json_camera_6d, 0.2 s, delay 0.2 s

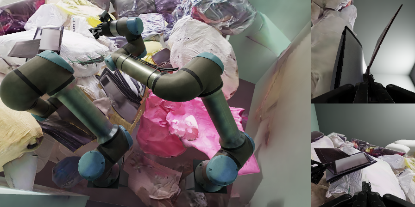R -348 -400 943, -85 -16 50, 40 -81 43, 1. L -679 -283 1023, -56 -69 45, -6 -51 -86, 3. Camera 1144, -1 -48 -88
{"right": {"position": [-0.348, -0.400, 0.943], "rotation": [-0.341, -0.563, -0.753, 0.399, -0.812, 0.426], "gripper": 0.001}, "left": {"position": [-0.679, -0.283, 1.023], "rotation": [-0.823, 0.510, -0.250, -0.056, -0.511, -0.858], "gripper": 0.003}}

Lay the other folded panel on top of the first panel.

{"right": {"position": [-0.348, -0.400, 0.943], "rotation": [-0.340, -0.563, -0.753, 0.400, -0.812, 0.426], "gripper": 0.000}, "left": {"position": [-0.679, -0.274, 1.040], "rotation": [-0.823, 0.510, -0.249, -0.057, -0.510, -0.858], "gripper": 0.028}}
